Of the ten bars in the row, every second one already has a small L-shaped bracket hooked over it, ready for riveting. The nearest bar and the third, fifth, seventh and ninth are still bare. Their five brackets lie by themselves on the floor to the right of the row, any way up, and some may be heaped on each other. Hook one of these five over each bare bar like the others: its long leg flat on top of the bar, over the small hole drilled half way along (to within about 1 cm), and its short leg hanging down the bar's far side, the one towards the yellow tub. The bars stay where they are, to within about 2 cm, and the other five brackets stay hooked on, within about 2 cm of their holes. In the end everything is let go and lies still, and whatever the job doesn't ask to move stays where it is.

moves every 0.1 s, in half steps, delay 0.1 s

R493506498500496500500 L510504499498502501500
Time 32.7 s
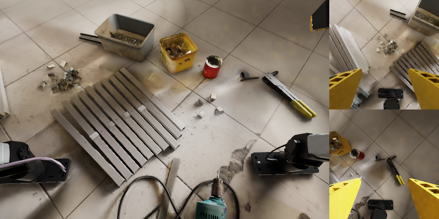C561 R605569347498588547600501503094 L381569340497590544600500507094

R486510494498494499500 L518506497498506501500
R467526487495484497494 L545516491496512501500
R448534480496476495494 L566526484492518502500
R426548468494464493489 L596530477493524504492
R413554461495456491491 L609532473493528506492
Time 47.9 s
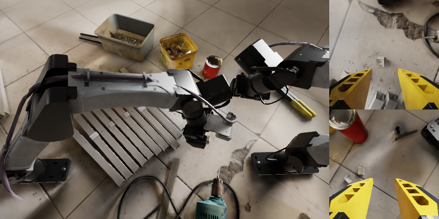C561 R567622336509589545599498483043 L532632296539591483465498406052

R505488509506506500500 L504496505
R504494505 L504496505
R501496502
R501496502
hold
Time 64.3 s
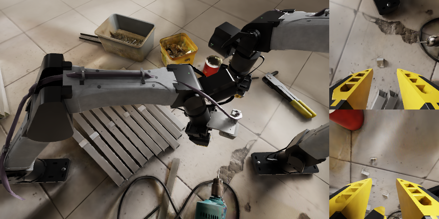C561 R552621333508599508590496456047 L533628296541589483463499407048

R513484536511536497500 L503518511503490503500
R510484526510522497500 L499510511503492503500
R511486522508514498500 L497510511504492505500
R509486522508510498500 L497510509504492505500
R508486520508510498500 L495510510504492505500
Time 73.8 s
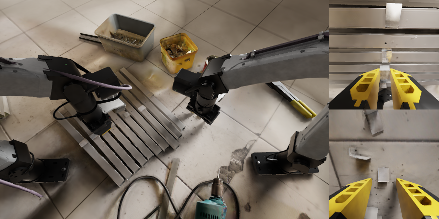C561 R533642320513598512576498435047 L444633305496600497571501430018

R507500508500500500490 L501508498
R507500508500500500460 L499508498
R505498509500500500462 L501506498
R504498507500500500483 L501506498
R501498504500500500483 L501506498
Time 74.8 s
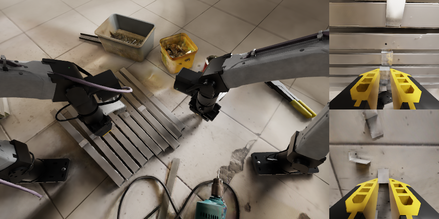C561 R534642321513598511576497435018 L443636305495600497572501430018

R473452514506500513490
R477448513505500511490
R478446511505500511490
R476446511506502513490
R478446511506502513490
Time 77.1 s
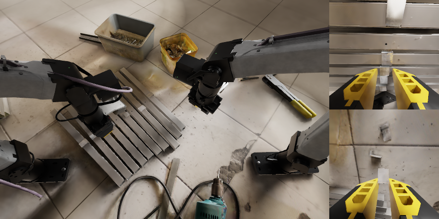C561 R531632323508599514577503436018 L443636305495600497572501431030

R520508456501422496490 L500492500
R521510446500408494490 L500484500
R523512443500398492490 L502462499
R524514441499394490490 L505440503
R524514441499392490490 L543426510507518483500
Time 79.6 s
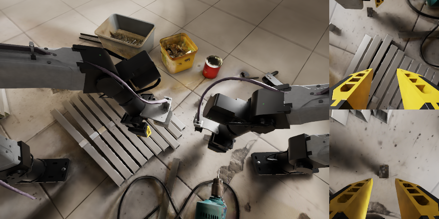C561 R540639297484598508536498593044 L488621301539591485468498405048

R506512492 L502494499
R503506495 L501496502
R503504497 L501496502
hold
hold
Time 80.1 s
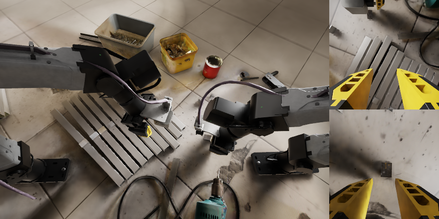C561 R541641295485599507533499594044 L489621301539591485467499406048

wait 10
R493492504501502504500
R485484507502502506500
R478464509503502510500
R472444511504502513500
R469418522506498513500
R467398531508496512500
R479420569507470502500
R494446604508448493500
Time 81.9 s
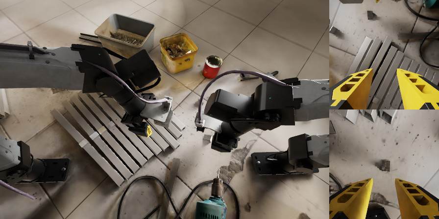C561 R540634296486599506532498595044 L489620301540590485467499406048

R497472622505428488505 L508502500
R492484619501414489505 L518502499
R486484621500408492506 L545506497
R485482624500404494500 L565514493
R484484628503404495500 L590532487497498509500
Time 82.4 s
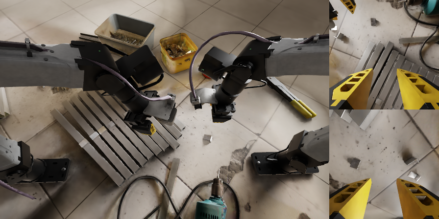C561 R540629321494600501494499600050 L494617302544589486466502406048

R485486632505406494500 L605546487495496512500
R487486623505412494500 L615550488498496513500
R491486616507420494500 L617550488498494513500
R497486589507438496505 L618556490498494513500
R501488566507454496505 L615564488497494511500
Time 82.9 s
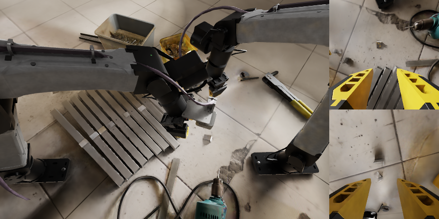C561 R537629344498600498445501584052 L519618299544589485464502407048

R504488541505472496500 L583578490499494511500
R504490528503484497500 L552588491500494513500
R506492521503494497500 L521580494500494515500
R506492519 L510568497500494513500
R506490519 L501556498499496511500
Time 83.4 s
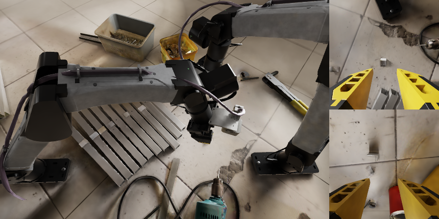C561 R537629348500600498432501574055 L534625297543589485465501406048

R506490519 L499550498499496511500
R505492515 L498548499499496511500
R503498510 L497550497499498511500
L495552497499498511500
L495550497499498511500
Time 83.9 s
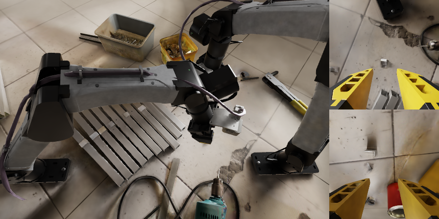C561 R537628350500600500433500574055 L535625297544589485466501406048

L495544497501498510500
L495530497500498508500
L498512499
hold
hold
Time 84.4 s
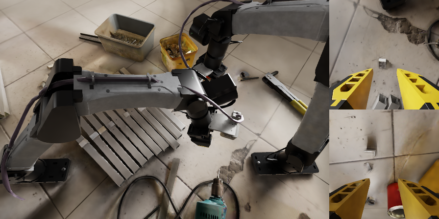C561 R537628350500600500433500574055 L535632297539591485467499406048

hold
hold
hold
hold
hold
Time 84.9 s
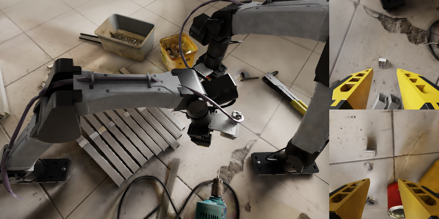C561 R537628350500600500433500574055 L535632297539591485467499406048

hold
L503510503
L506520507
L508530506
L511534507
L512528507
L512524507
L511518507
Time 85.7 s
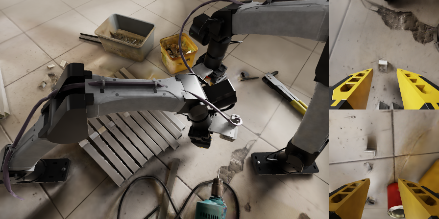C561 R537628350500600500433500574055 L536638297538591485467498406048

L510514505
L507512504
L507510504
L506508505
L506506505
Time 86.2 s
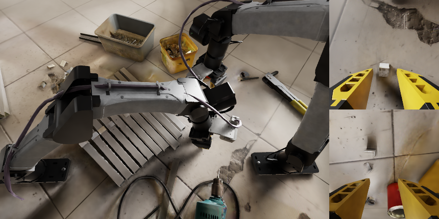C561 R537628350500600500433500574055 L537640298538591485467498406048

L506504505501500498495
L506502505501500498495
L506502505501500498491
L505500503501500498493
L503502503
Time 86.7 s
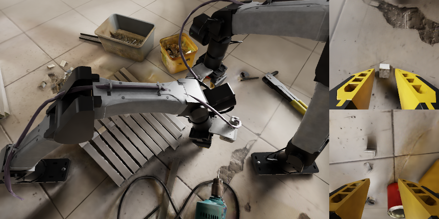C561 R537628350500600500433500574056 L537641298538591485467499406039

hold
hold
L498504501
L498502501500500500463
L498502501500500500463
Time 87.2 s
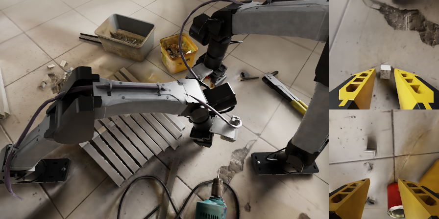C561 R537628350500600500433500574056 L538641298540591486467500406028

L496504501498500501483
L496504499499500502483
L495504497499500502483
L495504497
L496504499
L495496497
L495488497
L495462497
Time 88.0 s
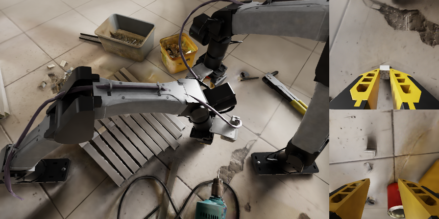C561 R537628350500600500433500574056 L538641298540591486467500406018

L495438497
L496402501
L502368506503500489490
L474358516503486491490
L440358524503470495490
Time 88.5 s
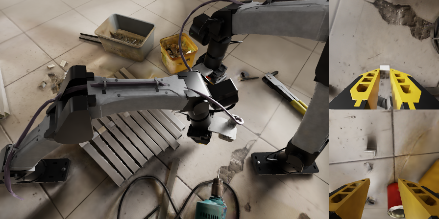C561 R537628350500600500433500574056 L532635296531594483468494406018

L400382536503452503490
L375418548503440510490
R500498492 L359454553501434516490
R499498484 L357472552499430519490
R497496461 L357474552501430518490
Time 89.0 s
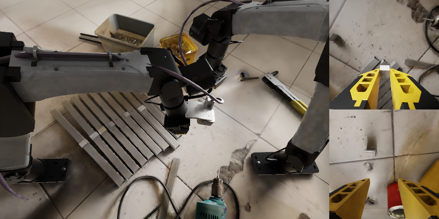C561 R537628350500600500433500574056 L509624302523597491497491400018

R494496439 L360468548503430518490
R492494411 L360466548503432518490
R485488394 L358470547504432520490
R485502423504502505500 L356476548504432520490
R489520457503504503500 L353480546504432520490
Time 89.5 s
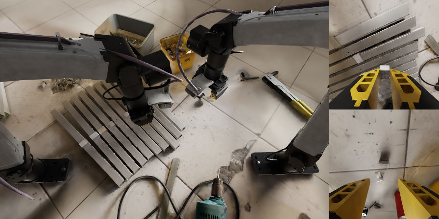C561 R536629338502600498432503573056 L478624310507600495540492409018

R496526480 L372494541505440517490
R503524482 L391508535507448515490
R506518486 L434522522507468508490
R506514484 L467530514507482504490
R506512484 L491518511508492498490
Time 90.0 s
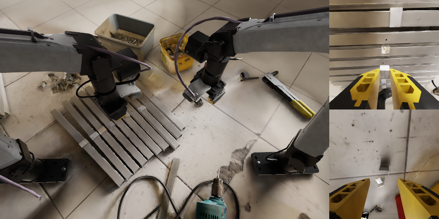C561 R534631336500600501433500574056 L456628315495600493568499426018

R506512484 L494510508508496498490
R506512484 L494502508506496498490
R506512484 L493496506506496500490
R504508486 L496492507506496500490
R500504492 L496492507506496498490
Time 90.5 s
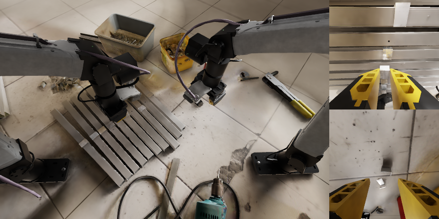C561 R535632335501600500433501575056 L455632315496600495569499428018

R499500496 L496492507
L496492507
L496490507
L498490507
L499490504
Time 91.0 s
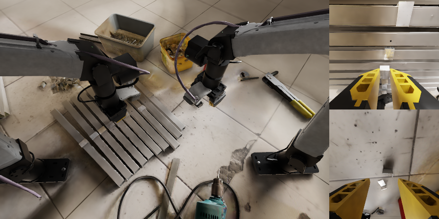C561 R535633334502600499433502574056 L455632316495600496570500428018

L501492502
hold
hold
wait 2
R498502499 L500508500
R496506499 L502516499498498501490
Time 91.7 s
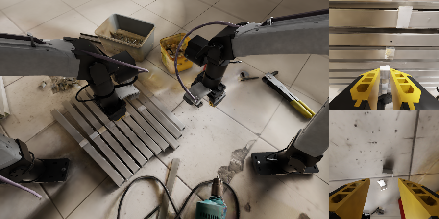C561 R535633334502600499433502574056 L455631316496600497570501429018

R496516499 L501518498
R497526503 L499518498
R499532502 L499516496
R501536502 L499516496
R502538501494500495500 L499514496
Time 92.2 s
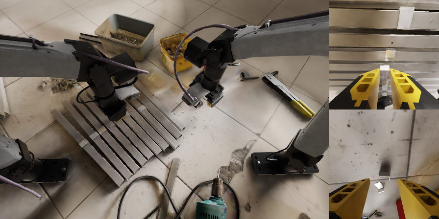C561 R533635335499600502433498574056 L455632317497600498571501429018

R504540499494500493500 L499514496
R506536498494500493500 L499512496
R506532498494500495500 L499512498
R506530498494500495500 L499512498
R506530498494500493500 L499512498
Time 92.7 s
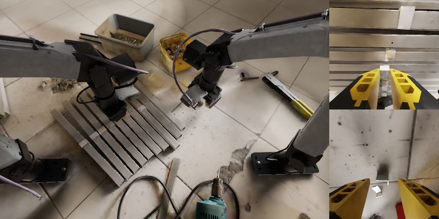C561 R533638336498600502433497574056 L455632317497600498571501429018

R505528496494500493494 L499512498
R506524498494500495494 L501508498
R506522498494500495490 L501508498
R508522498494500495493 L499508498
R507522496494500495460 L499508496
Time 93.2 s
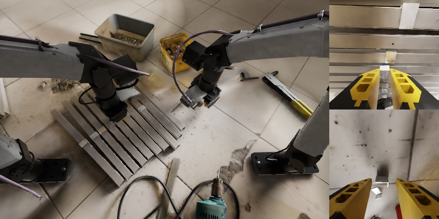C561 R533639336499600502433498574046 L455634317496600497571501429018

R506516498494500495460 L499508496
R504510499497500497477 L499508498
R502510499498500499476 L501508498
R497502503500500500476 L499506496
R492494507501500502490 L498504494
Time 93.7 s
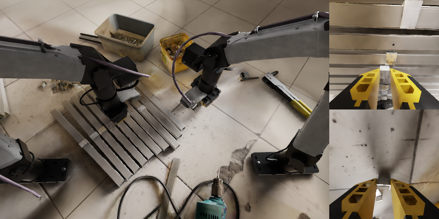C561 R533640336500600501433499574024 L455635317496600497571501429018

R488482510503500503490 L499504496
R484472515504500507490
R482466516506500507490
R482460516506500507490
R483456513506500507490
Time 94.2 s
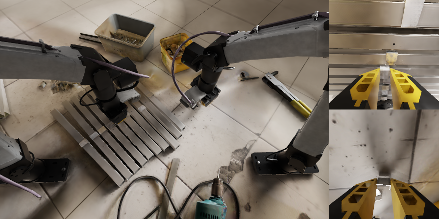C561 R533640336500600501433499574024 L454636316496600497571501429018

R486456515507500508490
R486454515507500508490
R484450515507500508490
R482446516507500510490
R482450516509500510490
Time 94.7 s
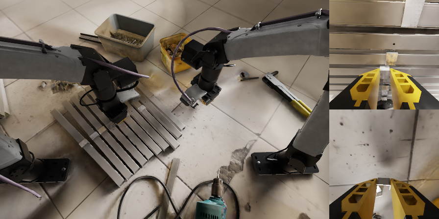C561 R533637336501600500433501574024 L454636316496600497571501429018

R483456513509500510490
R483458513509500510490
R484458515509500510490
R484458515509500510490
R484458515509500510490
R487464512507500510490
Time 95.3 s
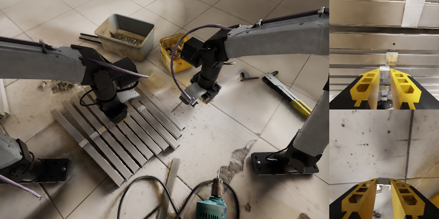C561 R532636337501600500433500574024 L454636316496600497571501429018

R492472507506500507490
R495484504
R498494501
hold
hold
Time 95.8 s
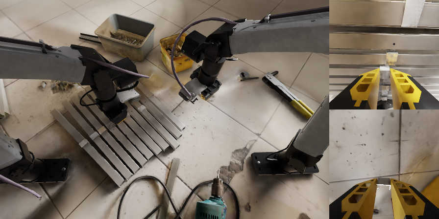C561 R531632338497600503433496574024 L454636316496600497571501429018

R498500501500506506490 L500500500500500500514
R494500502499510511490 L500498500500500500513
R490500501497526524490 L500498500500500500510
R488506502494540535490
R491512497487556546490 L500492500
R489514493483564553490 L500486500
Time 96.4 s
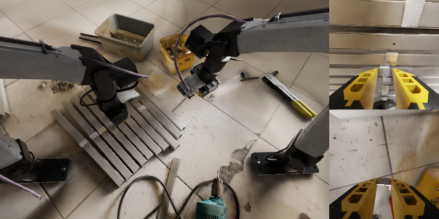C561 R527629340485599508440485579024 L454636316496600497571501429030

R486516489478568559490 L502466499
R485516486474570560490 L505448503
R485518484470572561490 L532428517513500488500
R487520485468572560490 L557414531522500477500
R492522486467570558490 L581422538532498467509
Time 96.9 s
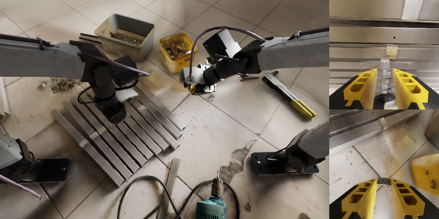C561 R520628345446581523491467594024 L454632316494600495571501430030

R496524487466568554490 L596434540537498464509
R500530485466562548490 L601446543541496463510
R502534487467558543490 L597448546541494463506
R503544489471550536490 L588450542538494466507
R505556490473546529490 L576452538533494471505
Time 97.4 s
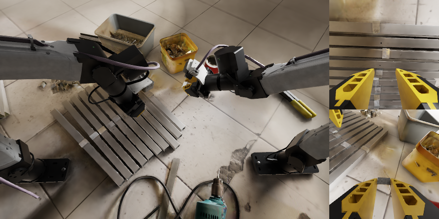C561 R516625347429559540534479592024 L470627322514598514571500430043

R512576490474540518490 L554460528525496480500
R517586488474534510490 L538468522521496485500
R520582492478528504490 L524474516514496492500
R520574492482522501490 L513478509509498495500
R522566489484516496490 L508482506508498498500
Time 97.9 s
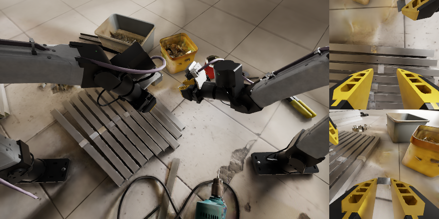C561 R514629347427545551555495583024 L481623327527592528573500432047

R521560487486510494490 L510482505507500496500
R521552487489508493490 L510482505507500496500
R519550488491506492490 L509482503505500496500
R519548486491506490490 L507482504
R519548486491504490490 L507484504
